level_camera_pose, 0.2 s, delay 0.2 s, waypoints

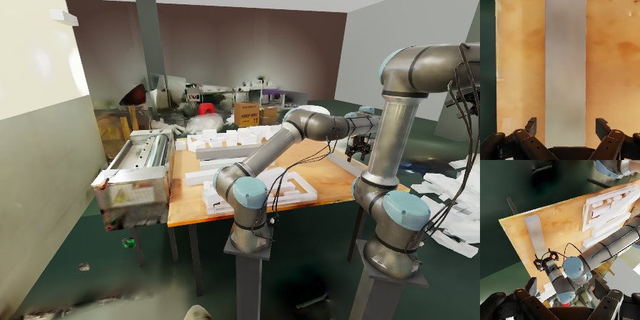R 831 165 879, -49 61 62, -85 -51 -17, 88. L 693 530 1230, -1 100 0, -98 -1 -22, 88. Camera 597, 0 39 92, 100 1 0
R708541470451561562415449483088 L673632558499600500402499478088

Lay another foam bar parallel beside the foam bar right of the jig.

R708541470451561562415449484088 L671631559500600501403500478088
